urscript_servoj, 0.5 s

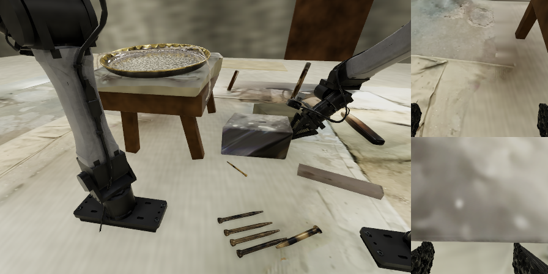R joints 9 117 81 -54 -43 -72, 354 -138 70, -10 68 -73, 97 -9 -21, 66. L joints 63 91 94 -59 48 48, 274 586 312, 83 1 -56, 0 -100 -1, 94. Camera -254 80 385, 85 12 -51, 15 -99 1
servoj([0.1509, 2.0462, 1.4177, -0.9371, -0.7569, -1.2576]) # right
rq_move(77) # right
servoj([1.1079, 1.5841, 1.6440, -1.0352, 0.8322, 0.8383]) # left
rq_move(0) # left

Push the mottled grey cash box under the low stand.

servoj([0.1588, 2.0431, 1.4173, -0.9058, -0.8572, -1.2387]) # right
rq_move(80) # right
